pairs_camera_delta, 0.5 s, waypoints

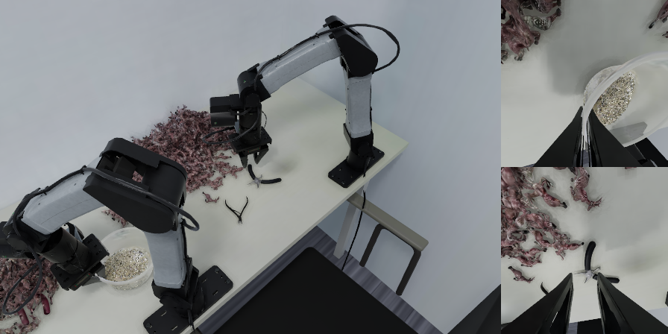R -2 -16 1028, -1 70 72, 92 -28 28, 35. L -329 236 798, 16 58 80, 70 -63 32, 8. Camera 787, 0 -69 -72

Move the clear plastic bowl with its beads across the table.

R: position x=+5 y=+0 z=+1 rotation rx=+0.2 ry=+0.8 rz=-0.8 grip=-1 | L: position x=+2 y=+1 z=-4 rotation rx=+0.2 ry=+0.3 rz=+0.7 grip=-8
